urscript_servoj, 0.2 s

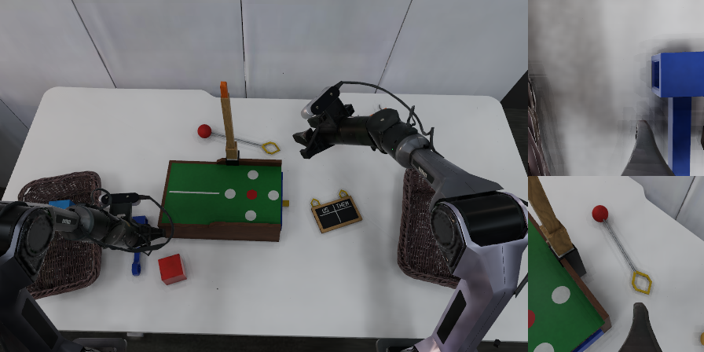R joints 10 112 -77 58 31 -83, 480 -119 189, 48 56 -67, 75 -66 -1, 49. L joints -7 110 -33 26 4 -36, 281 283 19, 23 2 -97, 7 -100 -1, 40. Camera -20 -15 884, 48 -1 -88, -1 -100 1
servoj([0.1791, 1.9599, -1.3525, 1.0086, 0.5434, -1.4453]) # right
rq_move(129) # right
servoj([-0.1141, 1.9165, -0.5729, 0.4501, 0.0732, -0.6329]) # left
rq_move(152) # left

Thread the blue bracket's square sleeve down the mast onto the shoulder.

rq_move(127) # right
servoj([-0.1102, 1.9192, -0.5811, 0.5106, 0.0659, -0.6980]) # left
